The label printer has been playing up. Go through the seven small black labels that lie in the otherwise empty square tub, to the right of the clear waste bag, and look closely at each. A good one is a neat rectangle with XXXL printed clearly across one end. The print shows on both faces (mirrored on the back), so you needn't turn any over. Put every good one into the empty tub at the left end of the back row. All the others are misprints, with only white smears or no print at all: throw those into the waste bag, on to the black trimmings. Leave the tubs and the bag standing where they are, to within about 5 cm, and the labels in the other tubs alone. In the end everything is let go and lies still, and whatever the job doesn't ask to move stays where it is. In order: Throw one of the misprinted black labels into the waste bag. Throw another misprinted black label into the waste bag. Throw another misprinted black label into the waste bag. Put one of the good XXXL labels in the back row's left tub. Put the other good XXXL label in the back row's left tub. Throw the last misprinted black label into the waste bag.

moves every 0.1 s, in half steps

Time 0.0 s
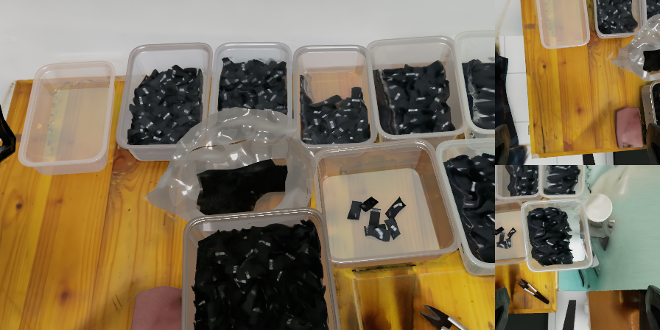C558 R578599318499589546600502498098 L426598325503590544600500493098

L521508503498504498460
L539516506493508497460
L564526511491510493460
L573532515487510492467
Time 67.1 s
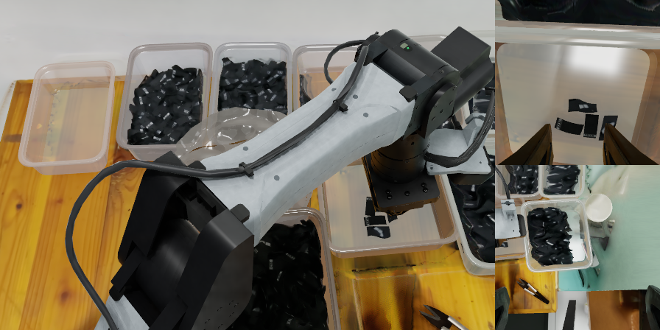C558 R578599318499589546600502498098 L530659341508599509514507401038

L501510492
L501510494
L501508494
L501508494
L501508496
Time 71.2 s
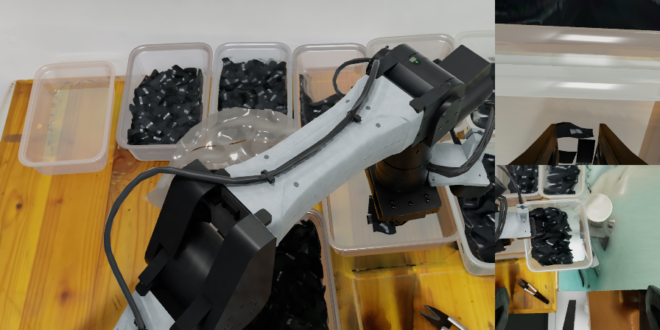C558 R578599318499589546600502498098 L531668340505600502514501401030

L491512497496500503490
L492512501499500504490
L492512499499500504490
L491512495497500505490
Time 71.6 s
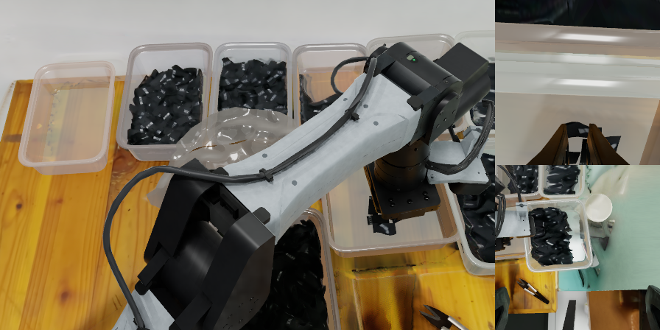C558 R578599318499589546600502498098 L531667341506600502514501401016

L491512493497500505492
L491512493497500505494
L493512493497500505495
L493512493497500505495
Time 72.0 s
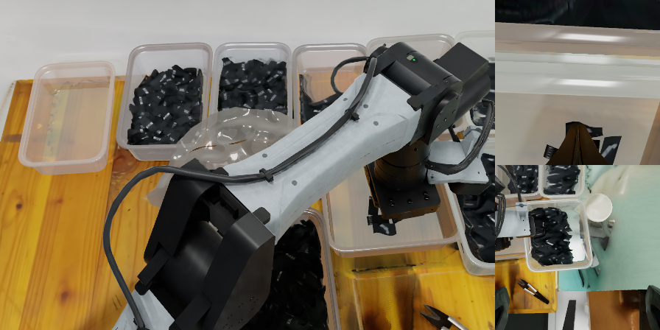C558 R578599318499589546600502498098 L531667341506600502514501401001

L493512493
L493512493
L491512493
L491510493
L491510493497500505505
L493510493
L493510493
L493510493
L491510493
L491510495
L491510495
L493510493
L495494495503500504500
L498476498509500503500
L498452502512500498540
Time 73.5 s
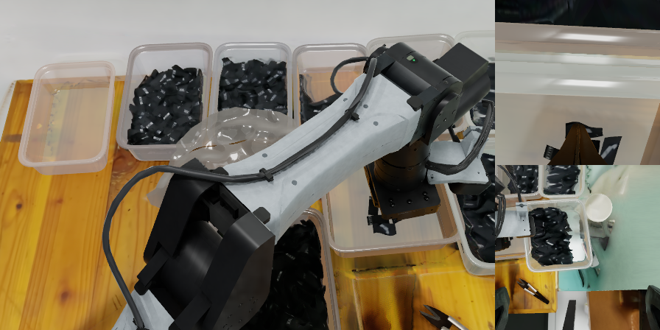C558 R578599318499589546600502498098 L531668341506600502514501401008

L499426506515498494540
L501424504513484492525
L505420503511468490500
L504418501510454488500
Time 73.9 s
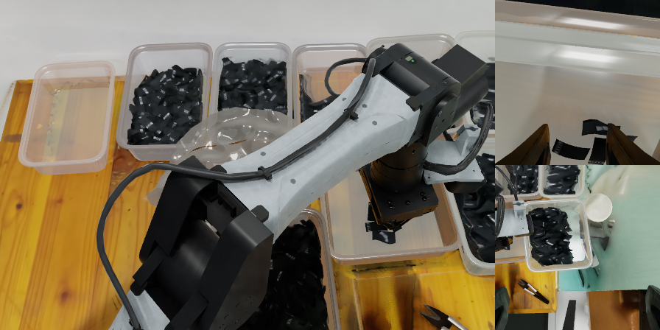C558 R578599318499589546600502498098 L530667341504600503523502403042

L502414500508448487500
L502412498508444487500
L504410497510444486500
L504408497512444484500
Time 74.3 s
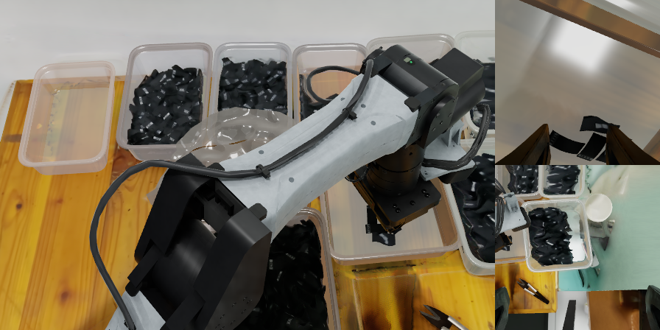C558 R578599318499589546600502498098 L527668339501600501548500412042

L504406497512442484500
L509408503514442484500
L515410506515442482500
L515418506516442483500
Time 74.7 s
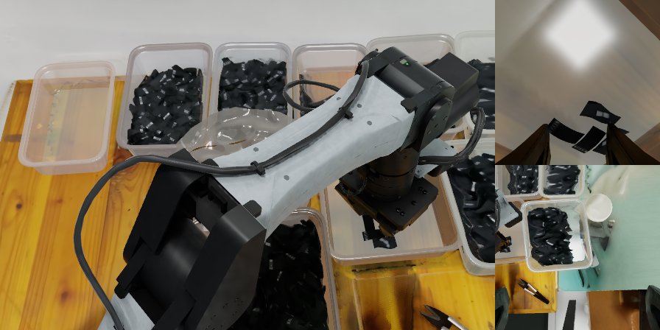C558 R578599318499589546600502498098 L525667336499600498570500429042

L515420506516442483500
L518422510515444482500
L515424508515444482500
L515428508514442484500
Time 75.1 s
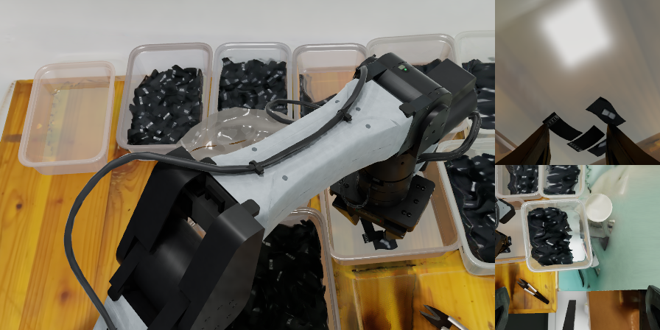C558 R578599318499589546600502498098 L524667335499600498587500451042

L515432508514442486500
L516436510512442486500
L515440508512442488500
L513442508512442488500
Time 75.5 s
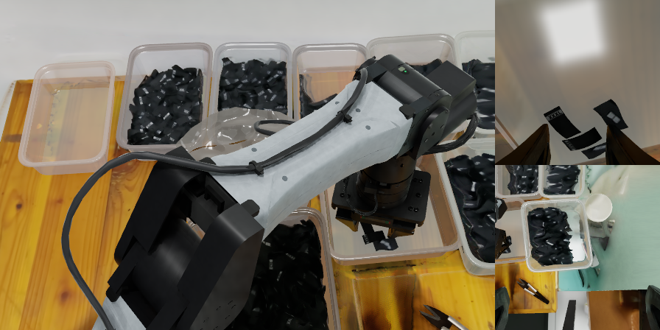C558 R578599318499589546600502498098 L524668334498600497597501477042

L511446506511442490500
L511448506511458490500
L512446510513472490500
L510446511513486490500
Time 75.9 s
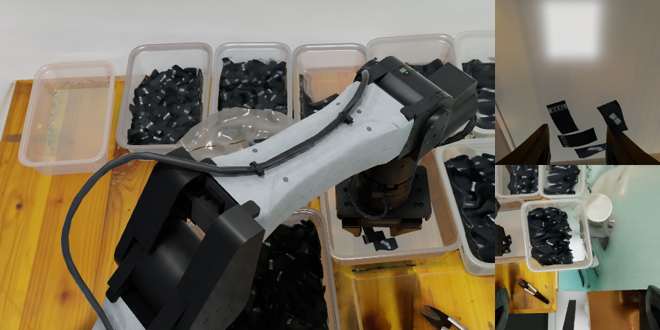C558 R578599318499589546600502498098 L524668334499600497600501496042

L510446511513492490500
L510446511513496490500
L510446511513498490500
L510448513513498490500
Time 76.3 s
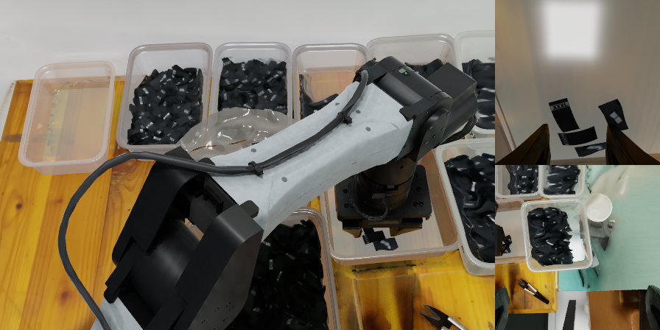C558 R578599318499589546600502498098 L524667334499600497600501499042

L510450513513500490500
L510458511511500492500
L507474507507502495500
L505494503
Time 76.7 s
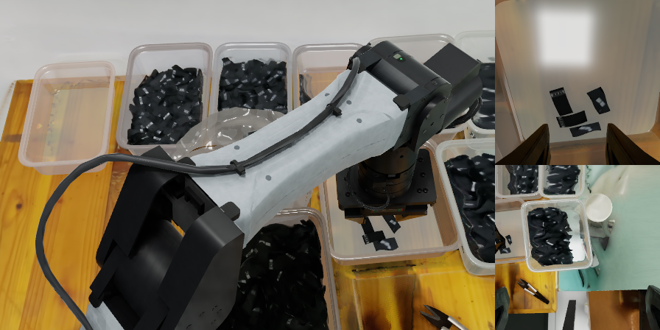C558 R578599318499589546600502498098 L525660335503600503600497499042

L502506500
L502506500
L502506500
L500506500
L500506498
L500506500
L500506500
L500504500
L500504500
L500504500
L500504500
L500504500
L500504500
L500504500
L507508503498488500495
L515510508498474500495
L522514513498462498490
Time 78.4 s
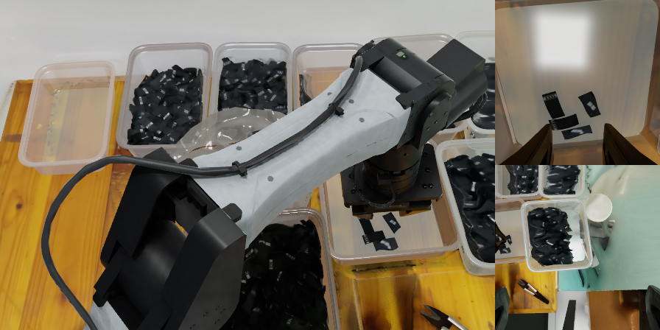C558 R578599318499589546600502498098 L526660336505600504600495501037

L522520509494454501490
L504532497491450505492
L492538489487450508500
L483534484487462510500
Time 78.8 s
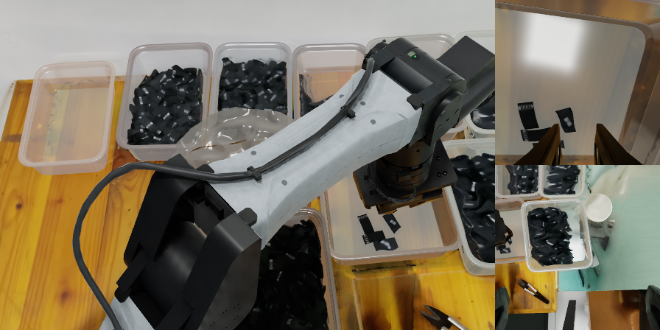C558 R578599318499589546600502498098 L531662339507600506597492523026

L483536484487474510500
L484538486488484512500
L486536486490488512500
L486536486490490512500
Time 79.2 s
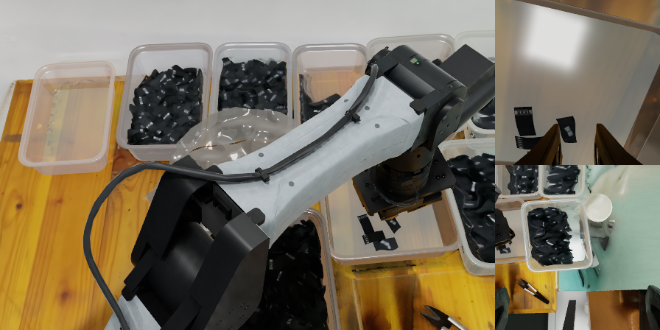C558 R578599318499589546600502498098 L531665339505600504596494529026

L486530486489492510500
L486528486491492509500
L486528488491494509500
L486524488491494509500
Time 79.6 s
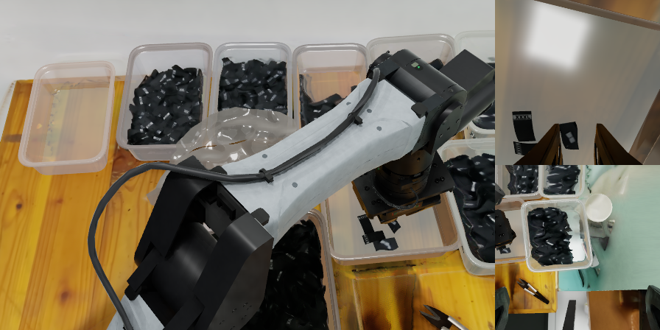C558 R578599318499589546600502498098 L531667339504600503595495529026

L486524488491494509500
L488520488491494507500
L486516488493494507500
L488514488493494507500
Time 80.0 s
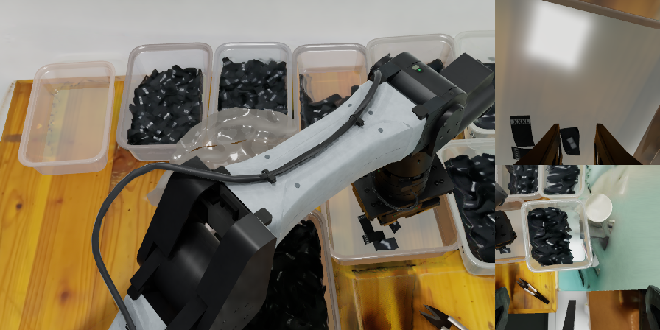C558 R578599318499589546600502498098 L531668339504600503595496530026

L488514490493494507500
L488512490493496507500
L488512490495498507500
L491512491495498505500
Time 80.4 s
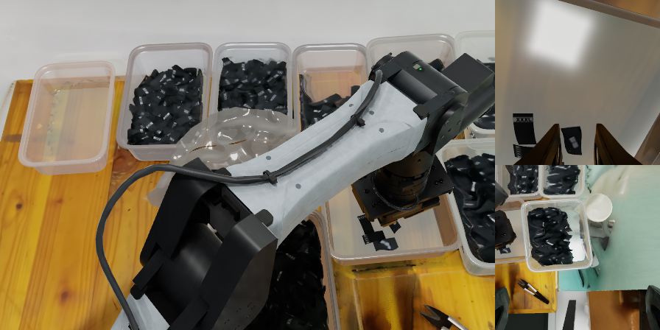C558 R578599318499589546600502498098 L530668338503600502595497532026

L491512491495500505500
L493512493
L493510493
L493510495
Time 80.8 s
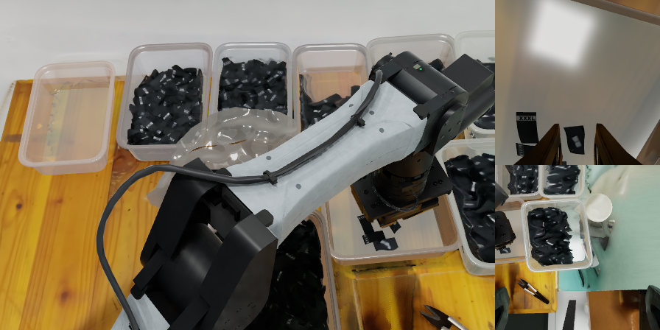C558 R578599318499589546600502498098 L530668338502600501595498532026

L495510495496500503495
L495510495498500502495
L497510496498500502490
L500510498498500500490
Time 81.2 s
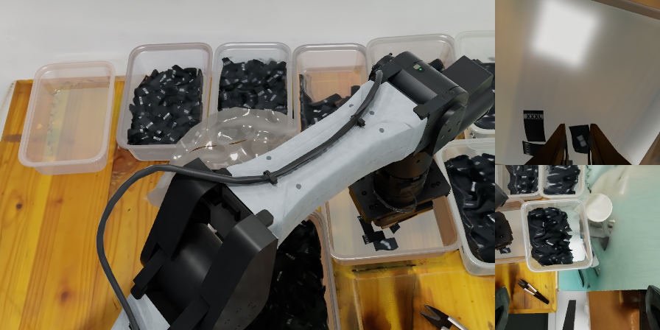C558 R578599318499589546600502498098 L529668337500600500595500532016

L502510500500500500491
L504510501500500498493
L507510503500500498494
L507510503500500498495
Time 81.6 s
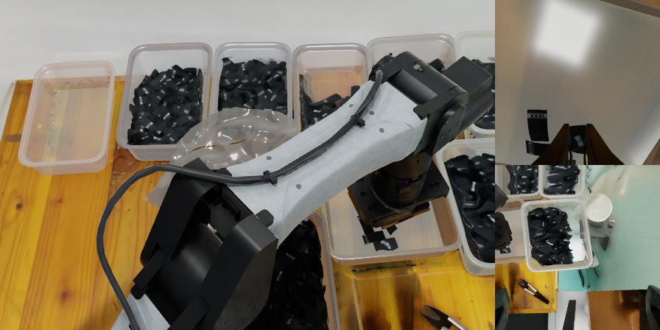C558 R578599318499589546600502498098 L528668337499600500595501532013

L507510503500500498495
L507510503502500498505
L507510503
L507510503
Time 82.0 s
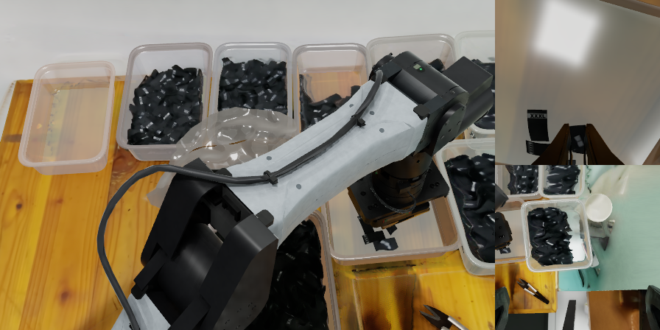C558 R578599318499589546600502498098 L528668337499600500595501532013

L506508501
L506510501
L506510501
L506510501
L506510501
L509492505503500493500
L511476506505500491500
L516450510508500487500
L518424511513500482500
L514398510517502479500
L510372511519502475500
L508346515526502468500
L513356520526502468500
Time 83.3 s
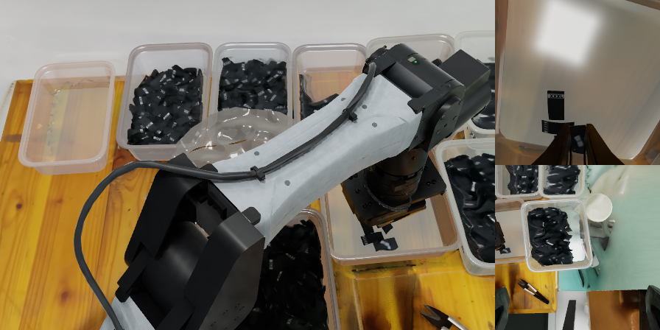C558 R578599318499589546600502498098 L526662335500600501595500532013

L509352523527502466500
L500362530529502465500
L482366531529504467500
L464372542531504467500
